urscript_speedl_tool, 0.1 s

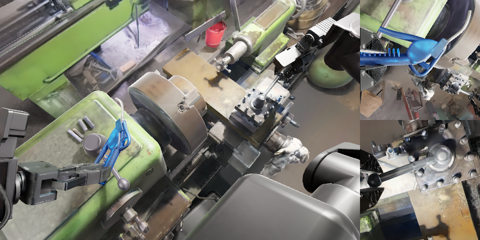R 422 686 523, -1 99 13, -50 -12 86, 24. L -185 485 89, 56 78 28, 82 -47 -34, 22. Camera 662, 0 91 42, 100 0 0

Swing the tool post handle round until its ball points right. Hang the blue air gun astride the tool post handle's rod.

speedl(in_tool([-0.006, -0.028, -0.007, 0.02, -0.02, 0.24]), a=5) # right
rq_move(255) # right
speedl(in_tool([0.010, 0.012, 0.008, -0.04, 0.00, 0.01]), a=5) # left
rq_move(255) # left
